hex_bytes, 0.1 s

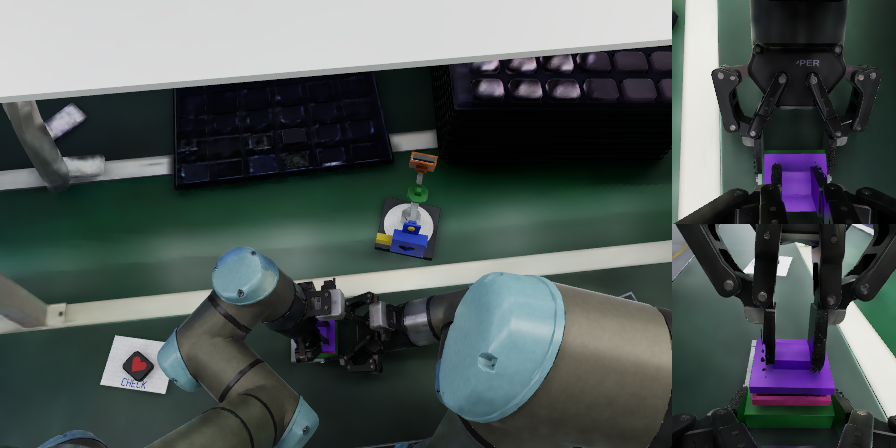R -7 1007 248, -81 59 -1, -2 -1 100, 67. L -26 958 248, 31 95 0, 2 0 -100, 26. Camera 1024, 0 90 43, 100 0 0

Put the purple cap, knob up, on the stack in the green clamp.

8008008008008008005657FE801809800800800D2C
